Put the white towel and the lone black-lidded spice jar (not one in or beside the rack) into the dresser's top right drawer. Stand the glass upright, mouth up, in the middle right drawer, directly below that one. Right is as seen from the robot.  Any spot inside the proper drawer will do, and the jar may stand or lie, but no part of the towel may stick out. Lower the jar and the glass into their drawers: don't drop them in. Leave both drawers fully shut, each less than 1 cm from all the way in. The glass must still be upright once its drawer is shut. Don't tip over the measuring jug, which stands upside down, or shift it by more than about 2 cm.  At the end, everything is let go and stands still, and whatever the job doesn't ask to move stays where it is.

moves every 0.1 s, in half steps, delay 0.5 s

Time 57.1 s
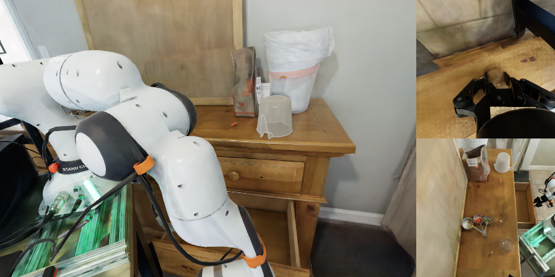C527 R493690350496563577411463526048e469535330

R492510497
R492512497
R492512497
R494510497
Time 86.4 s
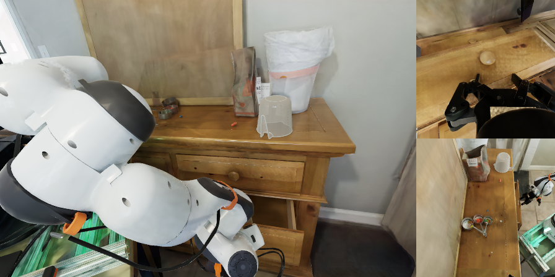C527 R504675387494563578410463523087e454534312

R529516579498506502500
R526516560498508502500
R523516546500510502500
R522516540500510502500
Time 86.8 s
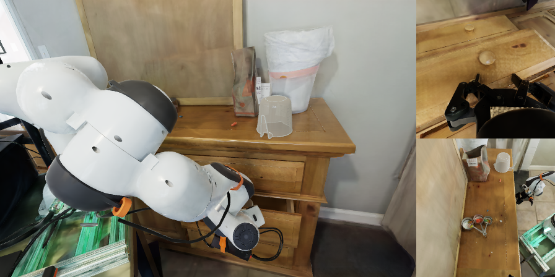C527 R509675404495562578410463524087e461536319

R522516536498510504500e518516534
R522516536498510504500e520514538
R519518530498508502500
R516516522
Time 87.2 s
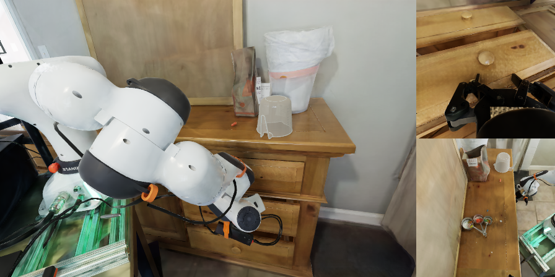C527 R512675417493563577410463522087e467538327

R514516515
R513514509
R513514507
R513514507
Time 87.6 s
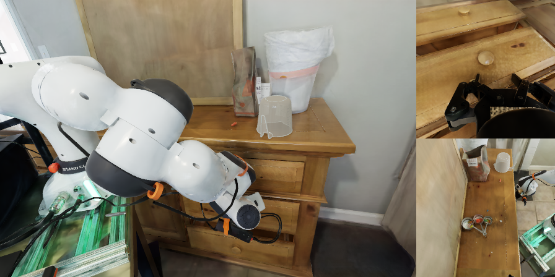C527 R513675420494562578411461524087e468538329

R513514507
R509512507
R507508507
R503504506
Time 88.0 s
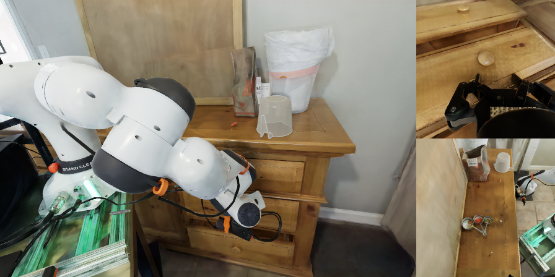C527 R514675422494562578411461524087e469539331

R503500506
R501500506
R501500506
R501500506
